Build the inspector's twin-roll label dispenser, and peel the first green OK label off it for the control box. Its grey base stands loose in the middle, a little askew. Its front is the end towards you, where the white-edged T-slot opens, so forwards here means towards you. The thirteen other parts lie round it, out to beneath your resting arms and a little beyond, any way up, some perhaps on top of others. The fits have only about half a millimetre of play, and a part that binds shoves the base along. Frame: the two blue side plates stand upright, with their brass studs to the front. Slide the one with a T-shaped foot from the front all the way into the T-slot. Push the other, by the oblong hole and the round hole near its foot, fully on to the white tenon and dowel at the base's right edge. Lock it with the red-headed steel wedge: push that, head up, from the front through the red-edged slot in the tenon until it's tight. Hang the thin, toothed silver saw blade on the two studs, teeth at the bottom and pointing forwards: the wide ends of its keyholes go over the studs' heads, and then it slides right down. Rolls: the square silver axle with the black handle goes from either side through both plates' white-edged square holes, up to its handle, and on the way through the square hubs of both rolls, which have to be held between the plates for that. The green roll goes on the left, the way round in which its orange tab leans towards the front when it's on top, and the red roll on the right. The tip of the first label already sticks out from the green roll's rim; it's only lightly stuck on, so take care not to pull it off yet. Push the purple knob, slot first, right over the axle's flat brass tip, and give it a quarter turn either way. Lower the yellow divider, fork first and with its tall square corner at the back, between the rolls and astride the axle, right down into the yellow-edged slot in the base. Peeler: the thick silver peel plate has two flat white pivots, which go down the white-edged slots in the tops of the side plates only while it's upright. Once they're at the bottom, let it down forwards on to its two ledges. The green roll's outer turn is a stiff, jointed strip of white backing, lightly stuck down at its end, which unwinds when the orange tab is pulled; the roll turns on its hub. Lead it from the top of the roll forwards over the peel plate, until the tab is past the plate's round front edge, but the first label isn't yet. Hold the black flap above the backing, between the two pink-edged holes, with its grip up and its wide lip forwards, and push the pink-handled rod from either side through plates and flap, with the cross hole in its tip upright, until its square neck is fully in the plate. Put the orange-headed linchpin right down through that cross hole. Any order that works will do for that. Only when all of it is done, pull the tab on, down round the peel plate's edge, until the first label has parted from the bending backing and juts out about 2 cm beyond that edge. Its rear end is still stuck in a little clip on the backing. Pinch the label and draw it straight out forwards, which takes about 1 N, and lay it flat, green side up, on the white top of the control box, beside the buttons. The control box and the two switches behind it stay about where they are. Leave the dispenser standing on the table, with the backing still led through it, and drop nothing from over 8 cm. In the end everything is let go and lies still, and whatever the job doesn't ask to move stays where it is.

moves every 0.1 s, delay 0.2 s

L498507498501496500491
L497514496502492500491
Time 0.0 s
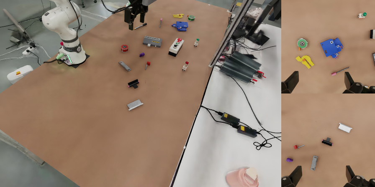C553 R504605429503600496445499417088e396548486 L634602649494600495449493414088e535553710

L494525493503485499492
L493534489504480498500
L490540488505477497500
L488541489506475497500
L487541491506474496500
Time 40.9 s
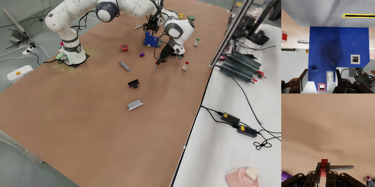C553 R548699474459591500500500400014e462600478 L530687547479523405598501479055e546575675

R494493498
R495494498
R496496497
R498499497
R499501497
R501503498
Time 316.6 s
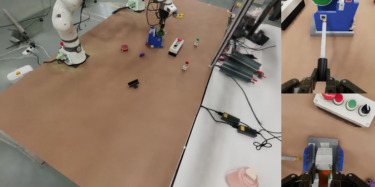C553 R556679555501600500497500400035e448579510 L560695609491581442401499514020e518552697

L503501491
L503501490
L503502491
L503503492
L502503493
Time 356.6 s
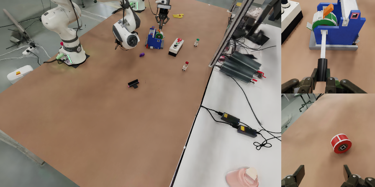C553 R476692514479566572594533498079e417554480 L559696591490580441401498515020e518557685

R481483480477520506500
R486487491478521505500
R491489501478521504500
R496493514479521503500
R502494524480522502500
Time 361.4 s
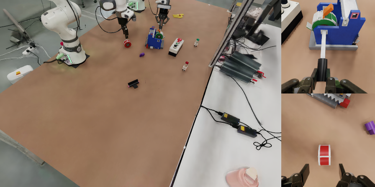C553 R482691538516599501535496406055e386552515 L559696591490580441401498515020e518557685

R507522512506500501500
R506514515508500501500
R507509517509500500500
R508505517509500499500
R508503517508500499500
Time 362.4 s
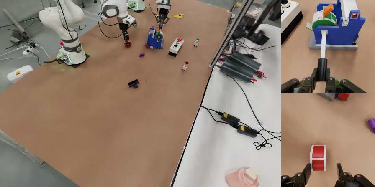C553 R484701536514599499534494406056e400552513 L559696591490580441401498515020e518557685

hold
hold
R499496502501500500510
R499492503501500500510
R503491508503499500509
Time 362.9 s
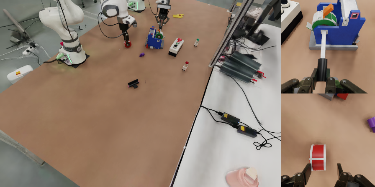C553 R483701536513599498533494406061e399552513 L559696591490580441401498515020e518557685

R508491516505499499500
R509493517506499499500
R510496518506499500500
R512498519507499500500
R513497519507499499500
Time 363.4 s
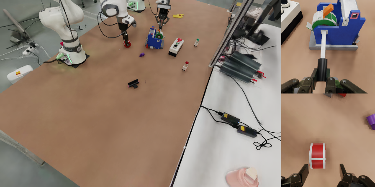C553 R482701535512599497534493406066e399552513 L559696591490580441401498515020e518557685

R514496518508500498500
R515496517507499498500
R516494516507498497500
R518494514505498496500
R519495512504498495500
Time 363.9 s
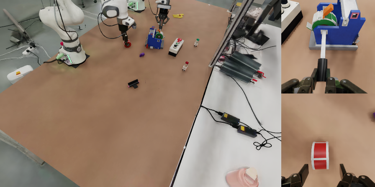C553 R480704537508600500533497406066e402553514 L559696591490580441401498515020e518557685

R520494512504498495500
R521492511503498495500
R521491510503498495500
R521490511503498495500
R520489512504498495500
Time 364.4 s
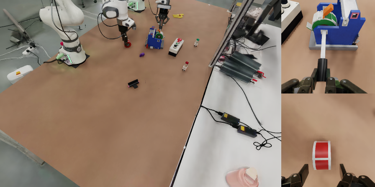C553 R480705537508600500533498406066e402553515 L559696591490580441401498515020e518557685

R520489512504498495500
R517491510503498496500
R511494506502499497500
R506497503
hold
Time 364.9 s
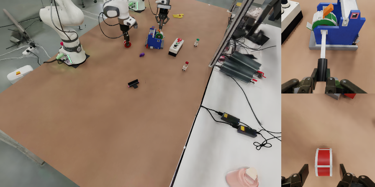C553 R485703540511599504535499406066e403553516 L559696591490580441401498515020e518557685

hold
hold
hold
R498499498500500500460
R498498498500500500460
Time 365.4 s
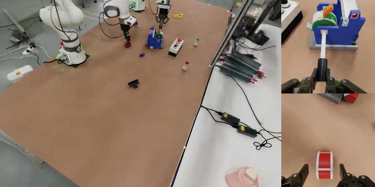C553 R485702541512599504535499406066e403553516 L559696591490580441401498515020e518557685

R498498498500500500460
R497498498500500500460
R497498499500500500465
R497499499500500500466
R496491500500500500466
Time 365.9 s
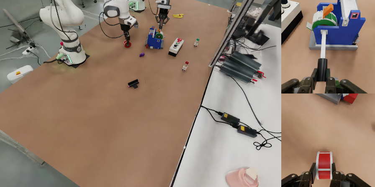C553 R486702540513599504534499406034e402553515 L559696591490580441401498515020e518557685

R496484500
R495472502
R490466507504501503490
R486466509505501505490e459494495
R488463508503501504490e452498507
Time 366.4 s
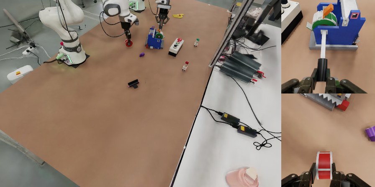C553 R488696538516599501535495406034e398552513 L559696591490580441401498515020e518557685

R492469507502500503490e459500511
R497476503
R497486500
R494495497
R493499496
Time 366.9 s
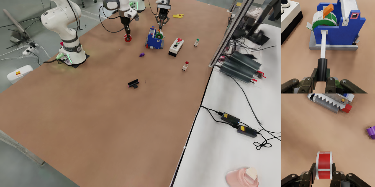C553 R487687541514599505535499406034e390550511 L559696591490580441401498515020e518557685

R493500496
R495500496
R497499496
R499499497
R500499497
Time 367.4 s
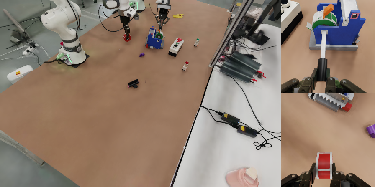C553 R485687541512599504535500406034e388551513 L559696591490580441401498515020e518557685

R500500498
hold
hold
hold
hold
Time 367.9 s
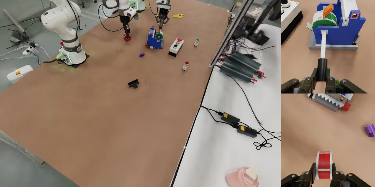C553 R485687540512599504534499406034e386551514 L559696591490580441401498515020e518557685

hold
R507491500500501500490
R513481501501502501490
R524463502501504503490
R534447504501506503490
R544439505500507504490
R550437504499509505490
R551450502499510506490
R551463503500511506490
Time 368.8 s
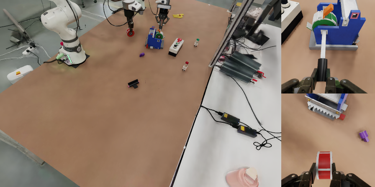C553 R495670541508600504529502404034e387551513 L559696591490580441401498515020e518557685

R551475507502511507490
R540486511505508506490
R544490515508508506490
R549492514509509506490
R555493516509511507490e593528415
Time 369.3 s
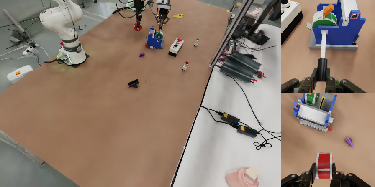C553 R509659539503600496520495402034e402551504 L559696591490580441401498515020e518557685

R546497517510510507490
R547503515508510507490
R550507512504511506490
R555506511502512506490
R546506510501510505490
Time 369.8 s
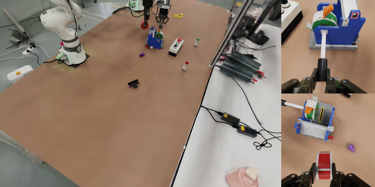C553 R523656541496600502511502401034e424557485 L559696591490580441401498515020e518557685

R549512509501510505490
R552519507501511505490
R554522505500511505490
R556529506500512506490
R557535506500513506490
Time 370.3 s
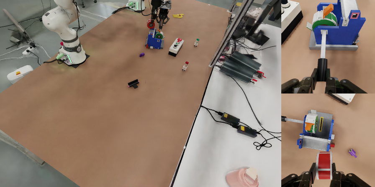C553 R536655544490600502503502400034e440568484 L559696591490580441401498515020e518557685

R549535505500511505490
R544538503500511505490
R539538501499510504490
R535536499498510503490
R529536499498509502490
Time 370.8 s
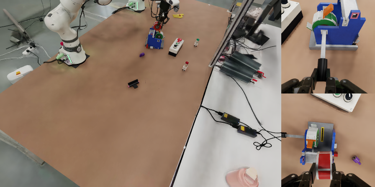C553 R549661546484599504495503400034e453581489 L559696591490580441401498515020e518557685

R522536498498508501490
R517536496497507501490
R514534495497507501490
R513531494497506501490
R512530494497506500490
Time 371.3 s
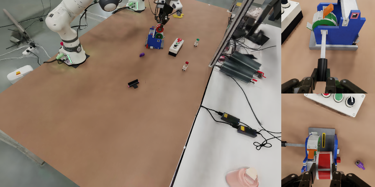C553 R554666547483598505493503400034e458589492 L559696591490580441401498515020e518557685

R511531494497506500490
R510533494497506500490
R510532495497506500490
R511530495497506500490
R511528495497505499490
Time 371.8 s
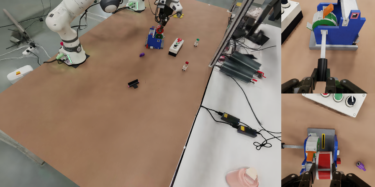C553 R554669547482598505492503400034e459591492 L559696591490580441401498515020e518557685

R511526496497505499490
R511525496497505499490
R511525496497505499490
R510523497498505499490
R508518499500504500490
